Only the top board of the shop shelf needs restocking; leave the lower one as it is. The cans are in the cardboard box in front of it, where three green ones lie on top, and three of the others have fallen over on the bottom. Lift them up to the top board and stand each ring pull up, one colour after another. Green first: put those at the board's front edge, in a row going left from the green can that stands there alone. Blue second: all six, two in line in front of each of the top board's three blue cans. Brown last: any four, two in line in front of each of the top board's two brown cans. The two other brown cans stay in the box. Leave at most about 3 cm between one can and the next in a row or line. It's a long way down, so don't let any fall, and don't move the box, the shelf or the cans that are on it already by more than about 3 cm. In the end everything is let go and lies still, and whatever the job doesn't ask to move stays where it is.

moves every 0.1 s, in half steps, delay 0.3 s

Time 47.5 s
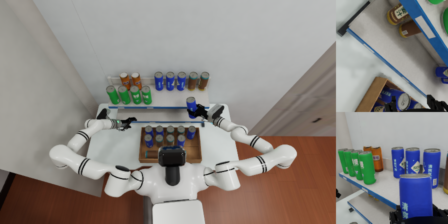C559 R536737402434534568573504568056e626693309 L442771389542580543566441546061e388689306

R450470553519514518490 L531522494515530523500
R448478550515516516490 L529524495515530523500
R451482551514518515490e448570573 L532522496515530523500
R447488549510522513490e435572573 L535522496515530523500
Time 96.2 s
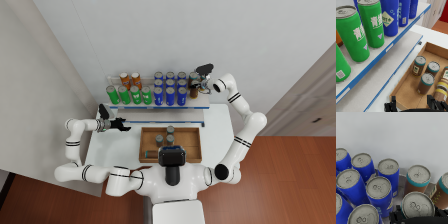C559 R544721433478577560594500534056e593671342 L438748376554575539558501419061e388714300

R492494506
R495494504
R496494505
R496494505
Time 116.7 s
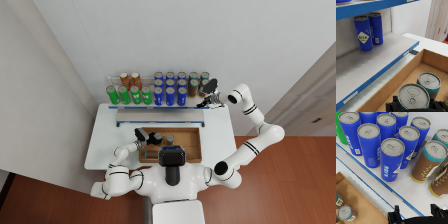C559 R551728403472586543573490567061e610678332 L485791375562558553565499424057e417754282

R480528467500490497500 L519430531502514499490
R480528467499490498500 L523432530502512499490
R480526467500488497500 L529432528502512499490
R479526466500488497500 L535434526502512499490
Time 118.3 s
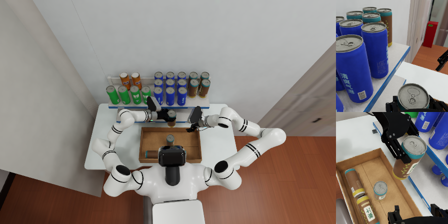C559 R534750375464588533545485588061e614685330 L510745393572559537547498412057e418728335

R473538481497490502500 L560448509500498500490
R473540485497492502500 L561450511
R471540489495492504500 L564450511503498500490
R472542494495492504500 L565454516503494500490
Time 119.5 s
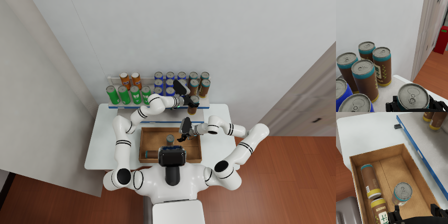C559 R519775369456587521532493595061e609703340 L543722404565561546559498419057e449703351

R484522502497500502500 L538488516505492496490
R486526505 L536494528503488498490
R486526505497500502500 L539494528504490499490
R491516502 L528490514505496496490
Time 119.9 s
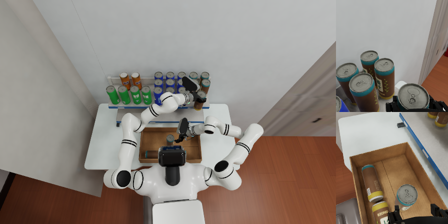C559 R515781370454587518531496595061e606709341 L552720411560560553567499425057e461697350

R494514502 L523494510505496496490
R492514503 L521496514503492498490
R492514503 L523496513504494499490
R494512502498500501500 L522492509504496499490
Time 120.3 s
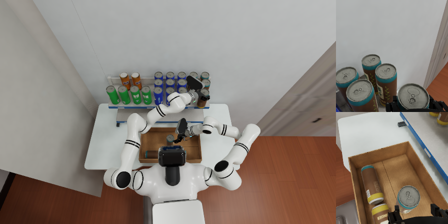C559 R513785371453587517531498595061e604712342 L558721415557560557571499430057e468695349

R494510502 L517494509
R496510501 L516494511503496498490
R496510501 L516494511505496496490
R495510504498500501500 L517494509505496496490
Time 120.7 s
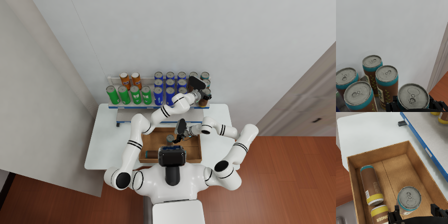C559 R512788371453587517531498595061e603714343 L560722418554559560575500433057e472695347

R497508502 L512492506
R499504498 L510490503
L505488504
L504490502
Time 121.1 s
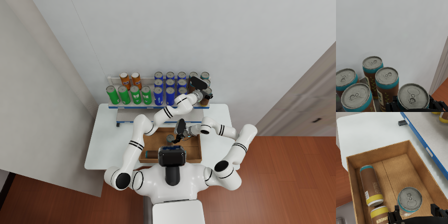C559 R511789372453587516531499595061e603715343 L562723419552558562577500436057e475694346

L504490502
L504490502
L502492503
L501494502
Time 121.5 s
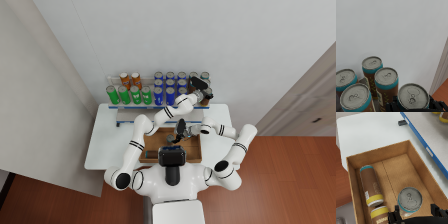C559 R511790372453587516531499595061e603716343 L563723419552558562577500436057e475694346

L501494502
hold
hold
hold
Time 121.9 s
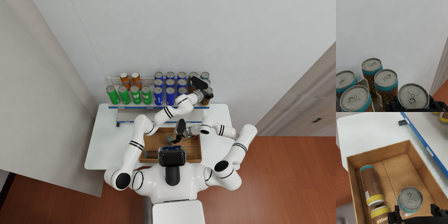C559 R511790372452586516531499595061e603716343 L563722420553557563577500436057e475694346

hold
R488522504 L499508508
R480538507 L498514517
R481532505 L500518513
R482524506 L502516503
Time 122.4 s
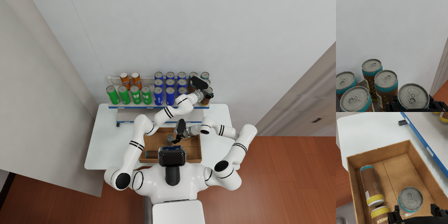C559 R511791372452587516531500595061e602716343 L563721420553557563577500436057e476694346

R485524507 L504512499
R486520505 L502512499
R488516504 L500510500
R491512505 L502508499
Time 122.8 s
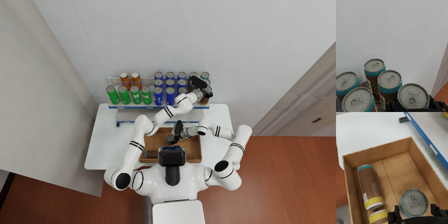C559 R508797373452587516531500595061e599721344 L563723423553557563577500436057e476695346

R492512506 L502508499
R492512506 L502510499
R494512505 L502510499
R494508505 L502508499
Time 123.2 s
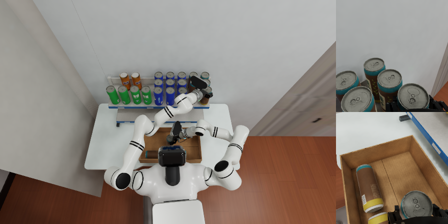C559 R506801373452587516531500595061e597723344 L563724423553557563577500436057e476695346

R497504502 L500506500
L502504499
L502504499
L502504499
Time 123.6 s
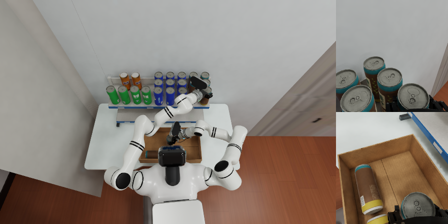C559 R504803374452587516531500595061e595725344 L563725423553557563577500436057e476696346

hold
hold
hold
hold
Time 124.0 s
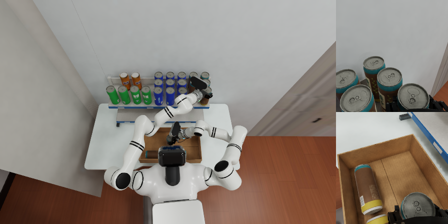C559 R504803374452587516531500595061e595725344 L563726423553557563577500436057e476696346

R498500501500500500460 L500500500500500500514
R498500501500500500460 L500500500500500500506
R501500502500500500460 L500500500500500500505
R501500502500500500460 L498504497
R501500502500500500460 L499504498
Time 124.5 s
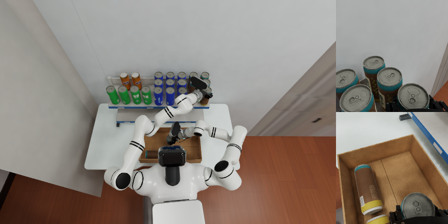C559 R504803374452587516531500595056e595725344 L563725423553557563577500436058e476696346

L497502500
hold
L493494490
L484484482
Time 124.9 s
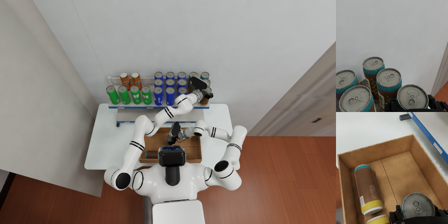C559 R504803374452587516531500595056e595725345 L563725423553557563577500436061e476696346

L472470474
L463464465
L456464463500502503500
L448468465497506502500
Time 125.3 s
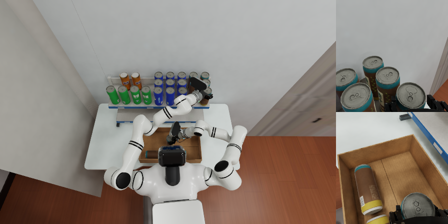C559 R504803374452586516531500595056e595725345 L562723419553557562576499436061e473696347

L442476467494508502500
L436486469492508503500
L432496471492508503500
L431500472494508505500
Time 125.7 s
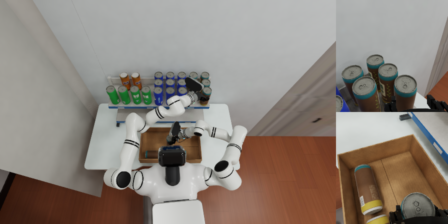C559 R504803374452586516531500595056e595725345 L553716411555559560574499433061e464695350

L429506476494508505500
L430508478494508502500
L427514483494506502500
L428516485494506502500
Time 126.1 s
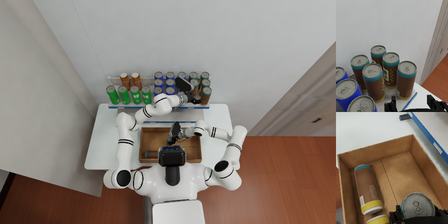C559 R504803374452587516531500595056e595725345 L540715404557563553569498428061e453696351

L429518486494506502500
L427520488495506504500e433510488
L427522488495504504500e433510486
L427520490497504502500
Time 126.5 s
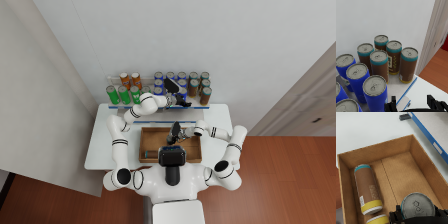C559 R504803374452587516531500595056e595725345 L527718400559566547565496424061e441699351

L429522489497504502500
L427526488494504502500
L427526488
L429526489497502502500
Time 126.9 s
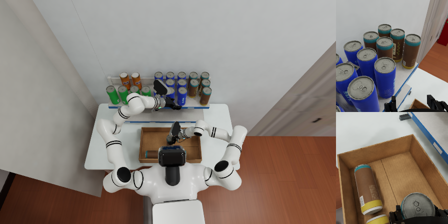C559 R504803374452587516531500595056e595725345 L513721397560568542561496421061e428702348

R500492500 L431526485
R500484500 L431526485497502502500
R497456500 L429528484
R493434498 L431526485497500502500
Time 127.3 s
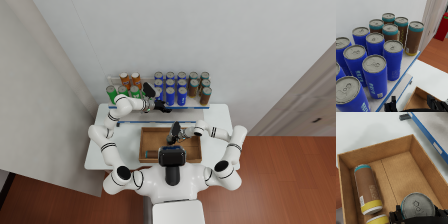C559 R505803374453587516531500595056e595724345 L499726395560570539559495419061e418706343

R498426507 L431528482
R505428514498500501490 L433526481497502502500
R511430521500502500490 L431528480e456510456
R514432525 L433526481498500501500e456510453
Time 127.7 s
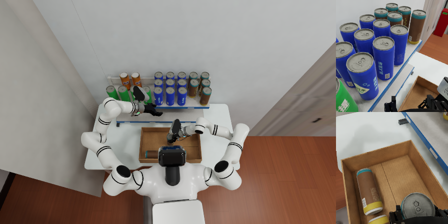C559 R505794374453587516531500595056e596719346 L485731392560571537557495418061e409710336

R516434528500504500490 L430526481500498503500
R518434529 L433528478
R520436530500506500490 L435528477498500504500
R520436530500506500490 L433526476
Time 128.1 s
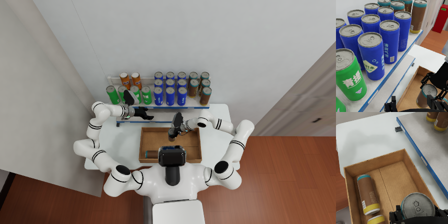C559 R508780378453587516532500595056e598710347 L472736388559572536556496417061e402713328

R520436530501506502490 L432524477500498503500
R521434527501506502490 L433528476
R522436526500506500490 L435528474500498503500
R521434527500506500490 L434528473
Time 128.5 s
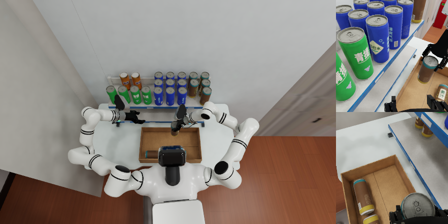C559 R512768385454587517536500593056e599702347 L458740384558573536555498417061e396716319

R521434524501506502490 L435526472498496501500e480502445
R521432521501506502490 L435526472498496501500e481500446
R526434521500506500490 L453518481
R525432519501506502490 L469514486498496501500
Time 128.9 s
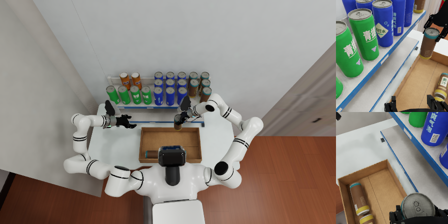C559 R518755390455587519540500592056e600695347 L445745379556574537556500417061e393719310

R526432518501508502490 L487504493
R526434518500508500490 L496502495
R526434518501506502490
R526434518500506503490
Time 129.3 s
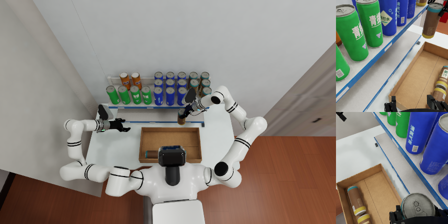C559 R524742394456587522545500590056e600688345 L437749375555574539557500418061e390719303

R530438522500508503490
R529438525501510502490
R530446532501510502490
R532454541503510500490
